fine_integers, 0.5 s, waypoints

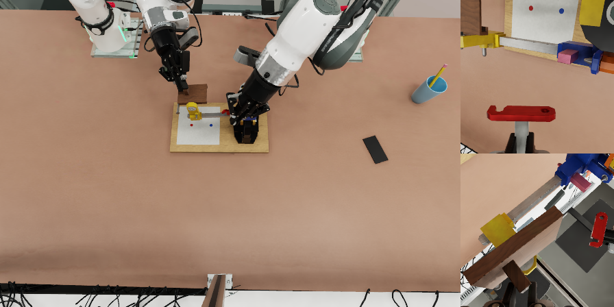R 404 -125 284, 88 36 -32, -3 71 70, 16. L 525 37 301, 25 -45 -86, -9 87 -48, 12. Camera 840 27 936, -32 0 -95, -1 100 0
40440,-12464,28356,4405,19378,8128,1553,52457,3734,30143,-2145,28175,-7148,1177

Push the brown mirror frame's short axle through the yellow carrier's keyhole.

40313,-13119,26802,4532,19587,8405,42,54820,-5812,25954,-1923,28238,-7181,16
